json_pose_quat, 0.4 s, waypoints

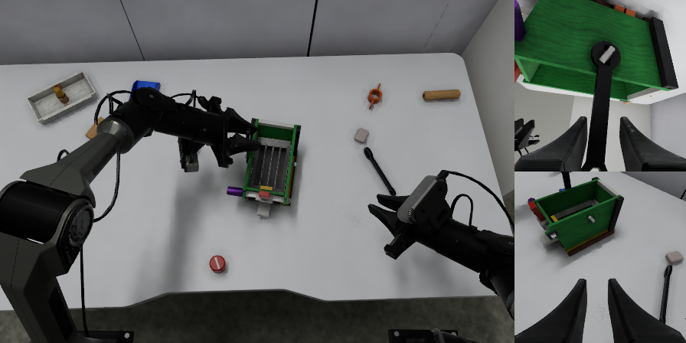R 246 -211 154, 58 62 -53, 73 -68 0, 18. L 387 17 146, 10 -81 -58, 98 18 -9, 30. Camera 9 2 853, 40 0 -92, -1 -100 -1
{"right": {"position": [0.246, -0.211, 0.154], "rotation": [0.193, -0.802, -0.347, -0.446], "gripper": 0.018}, "left": {"position": [0.387, 0.017, 0.146], "rotation": [0.326, 0.553, 0.697, -0.320], "gripper": 0.030}}

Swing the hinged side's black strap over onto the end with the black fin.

{"right": {"rotation": [0.195, -0.803, -0.349, -0.442]}, "left": {"position": [0.413, 0.013, 0.150], "rotation": [0.312, 0.412, 0.751, -0.412]}}
